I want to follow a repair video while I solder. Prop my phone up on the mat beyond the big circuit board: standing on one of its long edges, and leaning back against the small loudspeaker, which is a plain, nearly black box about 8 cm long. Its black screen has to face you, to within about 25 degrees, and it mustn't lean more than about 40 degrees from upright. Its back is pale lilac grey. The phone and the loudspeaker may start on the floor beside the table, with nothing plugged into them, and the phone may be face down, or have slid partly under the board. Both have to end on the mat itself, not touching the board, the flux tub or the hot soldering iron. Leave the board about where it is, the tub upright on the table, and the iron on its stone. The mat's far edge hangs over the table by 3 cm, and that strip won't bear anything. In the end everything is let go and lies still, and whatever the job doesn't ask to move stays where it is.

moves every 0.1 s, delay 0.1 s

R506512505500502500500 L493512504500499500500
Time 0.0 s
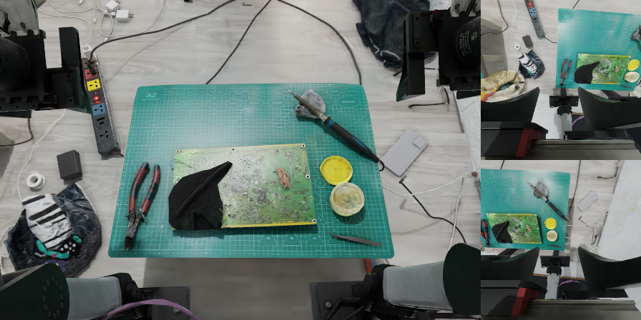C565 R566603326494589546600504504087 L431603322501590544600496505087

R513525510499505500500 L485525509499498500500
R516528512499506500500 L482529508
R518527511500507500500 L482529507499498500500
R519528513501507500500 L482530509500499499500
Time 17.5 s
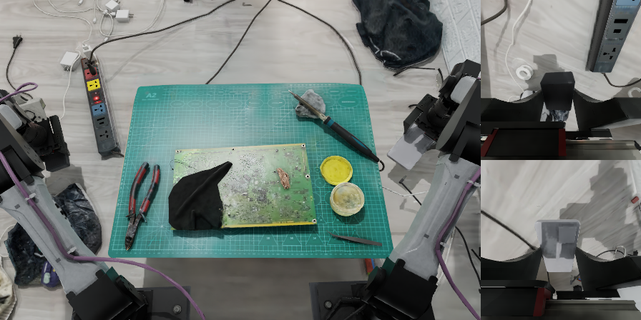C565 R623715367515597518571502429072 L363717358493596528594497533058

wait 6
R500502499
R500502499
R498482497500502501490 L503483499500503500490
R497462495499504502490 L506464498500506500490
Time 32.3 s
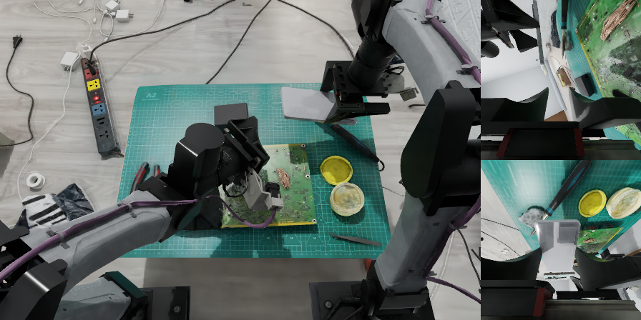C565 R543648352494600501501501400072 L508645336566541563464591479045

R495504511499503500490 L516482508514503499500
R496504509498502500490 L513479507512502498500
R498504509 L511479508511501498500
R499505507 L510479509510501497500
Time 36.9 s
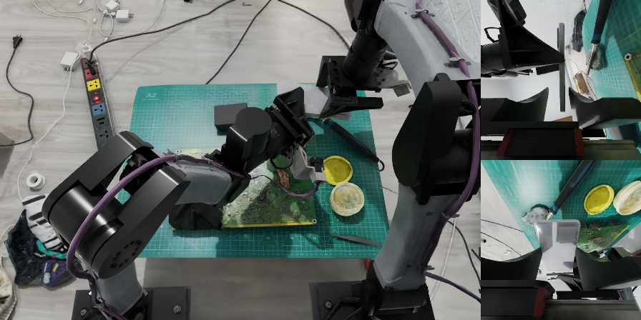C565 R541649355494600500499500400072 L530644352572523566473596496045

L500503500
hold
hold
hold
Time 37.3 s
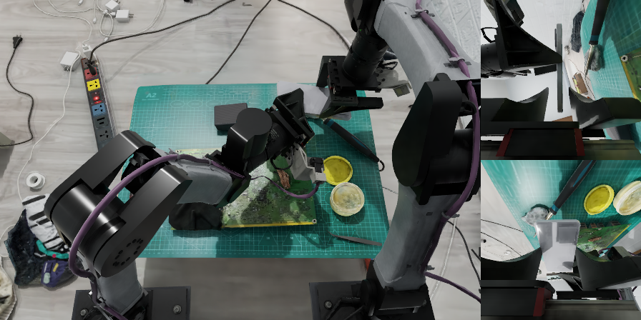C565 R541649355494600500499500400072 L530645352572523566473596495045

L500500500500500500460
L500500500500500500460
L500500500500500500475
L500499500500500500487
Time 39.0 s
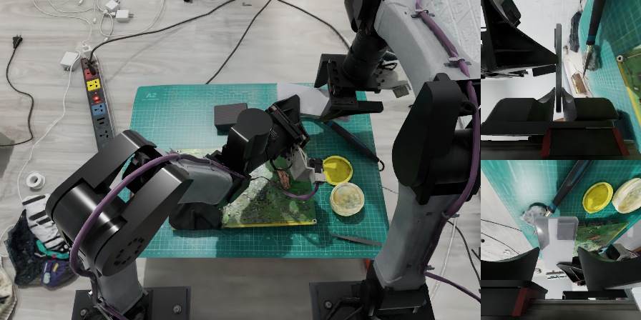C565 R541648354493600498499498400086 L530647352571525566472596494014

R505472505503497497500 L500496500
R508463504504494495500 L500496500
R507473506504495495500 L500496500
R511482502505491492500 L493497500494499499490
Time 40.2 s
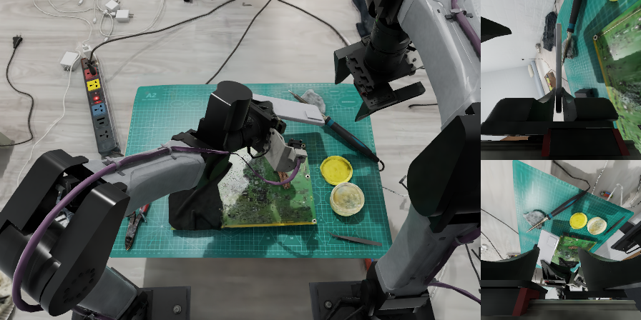C565 R552635345515598513536507407086 L514650351565553553475582449014

R532496477505479482500 L482485503477499492490
R531496478504480483500 L482486503477499492490
R529496479504481483500 L483485503478499491490
R525496483503485486500 L483486502478499491490
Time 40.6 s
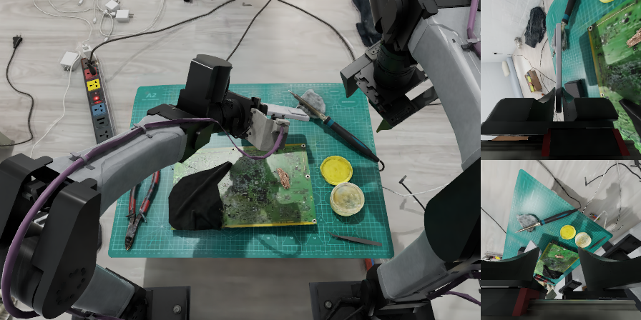C565 R559635339525594524556506417086 L505649352564564541481566427014

R521496486502489488500 L483489502477499492490
R516497491501493492500 L483493502476500492490
R512498495500497494500 L483499502475500492490
R510498497501499496500 L483503501474500492490
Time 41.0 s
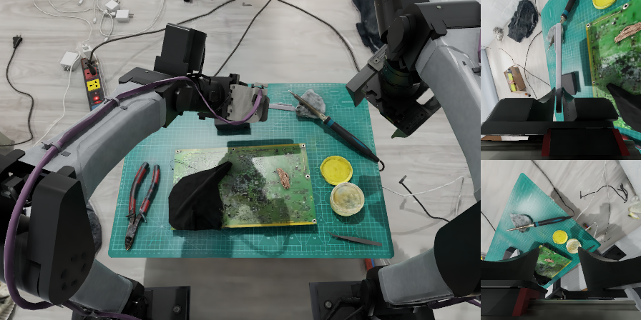C565 R562635336529592527564503423086 L496646352565571527487546412014

R509498498501500497500 L483502501475499492490
R508498498501500497500 L484500502476500492490
R508498498502501497500 L483499503476500492490
R506498499 L483500504477500491490
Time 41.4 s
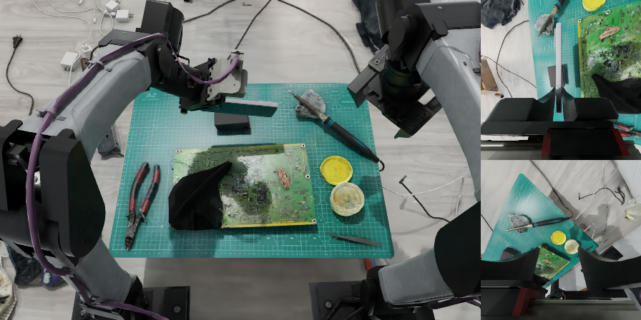C565 R563635336530591527564502424086 L488646351566575509493518402014

R504498499 L483500505477499491490
R502499500 L487507505477499491490
L491514507478499490490
L498523507481499490490
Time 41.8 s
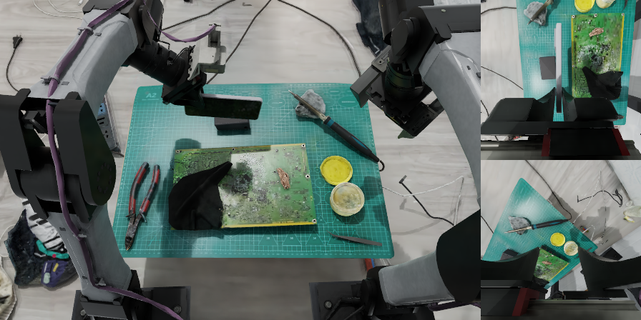C565 R564635336532590528564502423086 L480647352568573492497492400014

L503526505484498491490
L506523503487498492490
L507517500488498492490
L507514500489498492490
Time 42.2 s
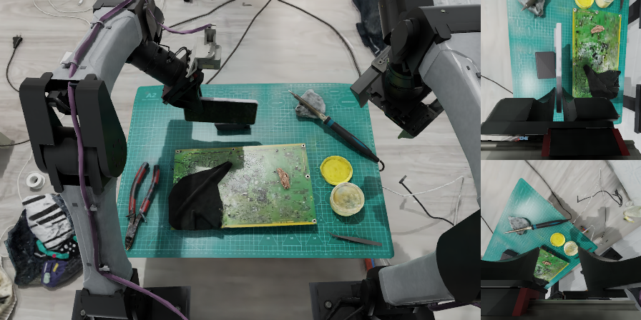C565 R564635336532590528564502423086 L480655354569571485497481402014

L506510499490498492490
L506510498491498492490
L506510498491498493490
L506511498491498493490
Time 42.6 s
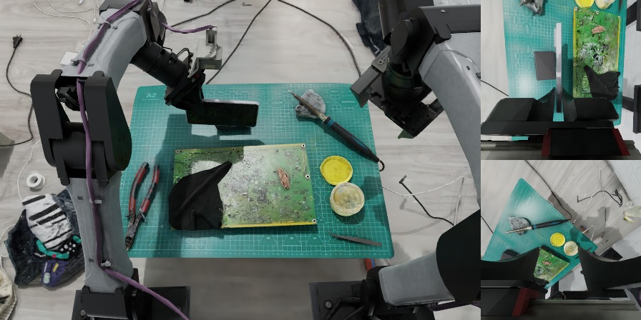C565 R564635336532590528564502423086 L480657355570569482497477403014

L506512498491497493490
L506512497490497493490
L506508497491497493490
L505506497492497493490
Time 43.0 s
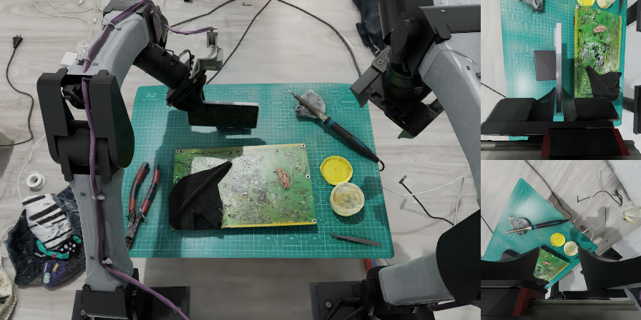C565 R564635336532590528564502423086 L481660355570569480497475403014

L505504496493497493490
L505503496493497493490
L505503496493497494490
L505503496493498494490
L504503497494498494490
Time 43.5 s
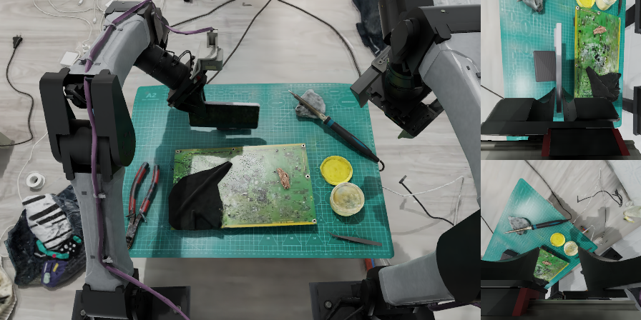C565 R564635336532590528564502423086 L481661355571567478498472404014

L502502499497498496490
L501499500499499497490
L501498499
hold
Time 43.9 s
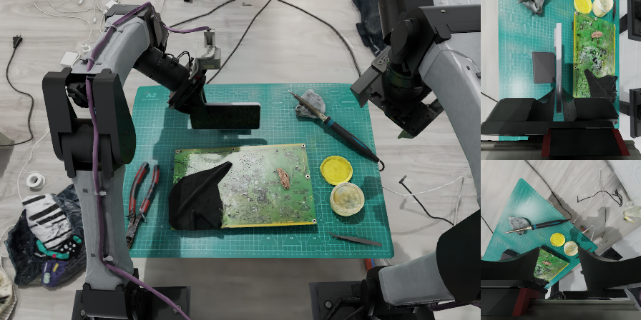C565 R564635336532590528564502423086 L482661355575563478498469405014

hold
hold
hold
L499507497499499501490
L498512496499498501490
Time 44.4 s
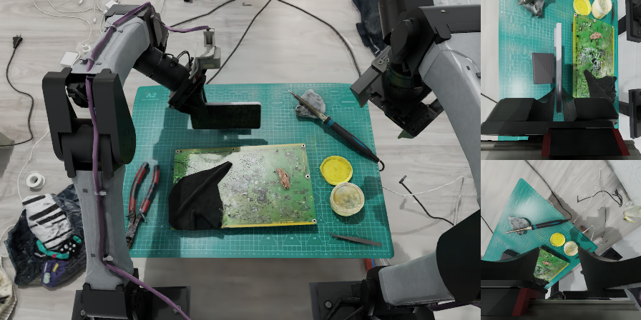C565 R564635336532590528564502423086 L482661354575563478498469405014

L497513494498498501490
L497509494498497501490
L497506496499497501490
L497504496500497500490
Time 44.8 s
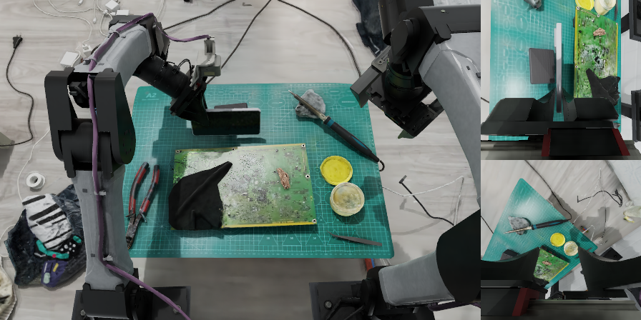C565 R564635336532590528564502423086 L482667353575562478500467406014

L497500497
L498499499501498500490
L499498502
L499498502
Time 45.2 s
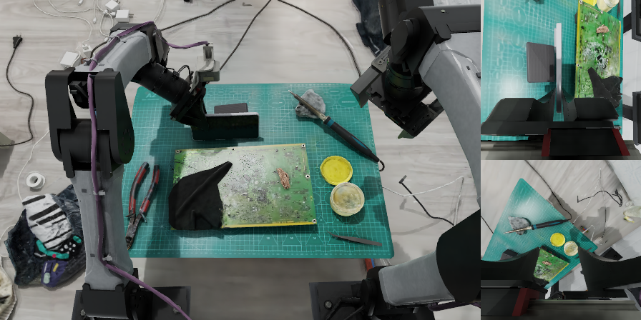C565 R564635336532590528564502423086 L481669353576562478501465406014

L499499502
L499499501
L499499501
L499499501
hold
L499499501
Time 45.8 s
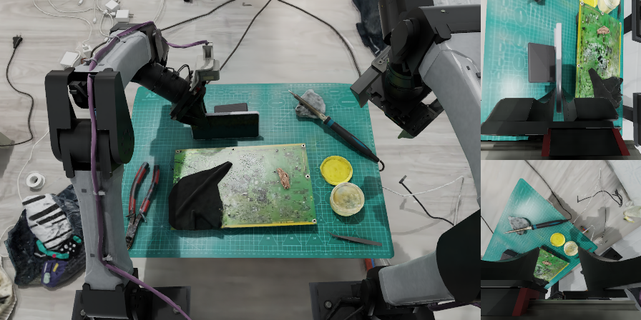C565 R564635336532590528564502423086 L481669353576562479502465406014

L498499500
hold
hold
hold
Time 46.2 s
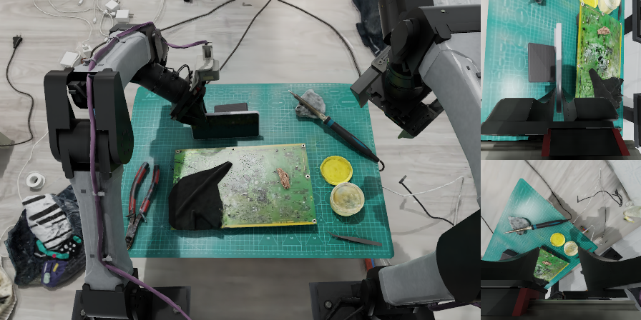C565 R564635336532590528564502423086 L481669353576562479502466406014

hold
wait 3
L499499500500500501527
L499499501500500501527
L499499500500499501522
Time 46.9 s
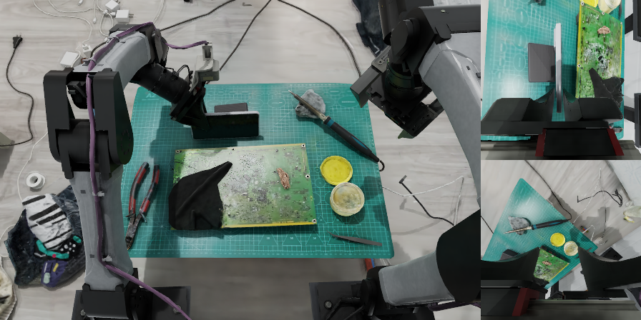C565 R564635336532590528564502423086 L481669353576562480502466406039

hold
hold
hold
L500502499
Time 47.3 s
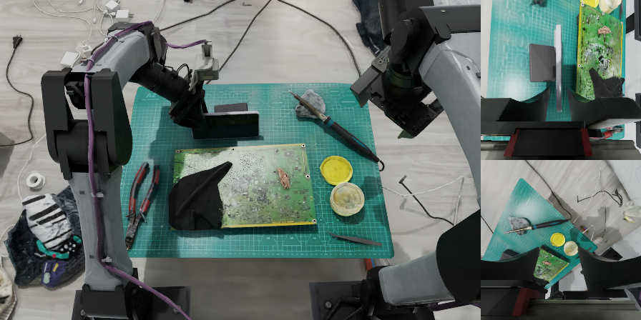C565 R564635336532590528564502423086 L481668353576562481502468405040

L494498500
L488493502
L479485505501500500500
L474479509505500500500
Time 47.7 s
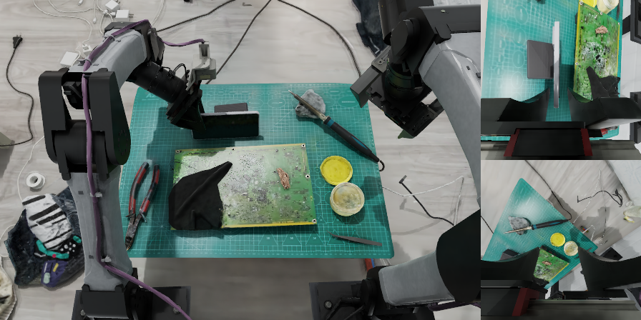C565 R564635336532590528564502423086 L477666352576562480504464407040

L466474506509497500500
L461468500512494500500
L457459492514490501500
L457456488515488501500
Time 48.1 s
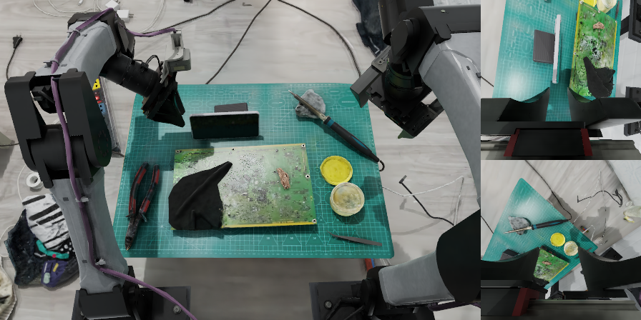C565 R564635336532590528564502423086 L464656352576564492513472405040

L467467489511490501500
L477479491507493500500
L490494496503497499500
L498502498
